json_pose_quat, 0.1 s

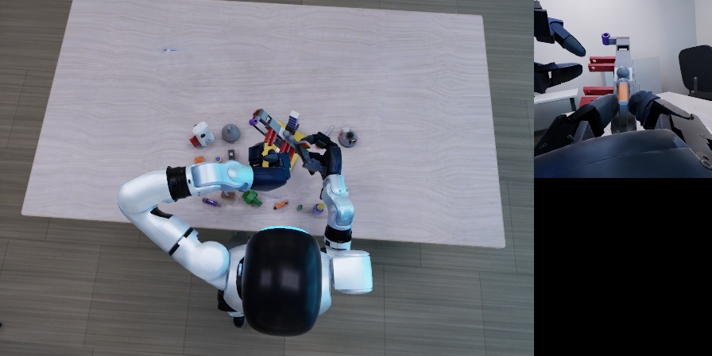R 304 -49 213, 34 91 23, 94 -32 -14, 8, tips -15 84 124, -14 98 123, -51 51 53. L 272 34 272, 95 -10 -31, -30 -65 -70, 25, tips 2 66 126, 3 98 131, 43 43 56. Camera 31 27 996, 23 1 -97, 3 -100 0
{"right": {"position": [0.304, -0.049, 0.213], "rotation": [0.492, -0.532, -0.315, -0.613], "gripper": 0.008, "thumb": [-0.015, 0.084, 0.124], "index": [-0.014, 0.098, 0.123], "middle": [-0.051, 0.051, 0.053]}, "left": {"position": [0.272, 0.034, 0.272], "rotation": [0.210, -0.722, 0.364, -0.549], "gripper": 0.025, "thumb": [0.002, 0.066, 0.126], "index": [0.003, 0.098, 0.131], "middle": [0.043, 0.043, 0.056]}}

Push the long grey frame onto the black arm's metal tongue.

{"right": {"position": [0.304, -0.048, 0.213], "gripper": 0.000}, "left": {"position": [0.262, 0.035, 0.272], "rotation": [0.207, -0.724, 0.368, -0.547], "gripper": 0.032, "thumb": [0.002, 0.067, 0.126], "index": [0.003, 0.097, 0.131]}}
